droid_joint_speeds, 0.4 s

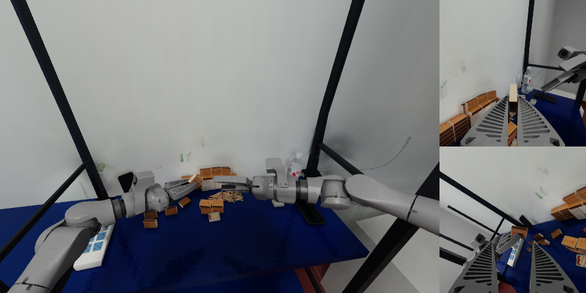R joints -13 -66 -57 -106 111 -28 22, 527 20 269, 30 93 -20, 46 -32 -82, 75. L joints 59 28 -8 -105 -25 16 -53, 569 127 232, 61 -78 -14, -78 -62 6, 16. Base. Camera 53 25 685, 87 0 -49, 1 -100 1

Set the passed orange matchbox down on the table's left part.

[0.00, 0.00, 0.00, 0.00, 0.00, 0.00, 0.00, 0.37, -0.28, 0.42, 0.41, 0.37, 0.50, 0.31, -0.08, 0.89, 0.000, 0.000, 0.000]
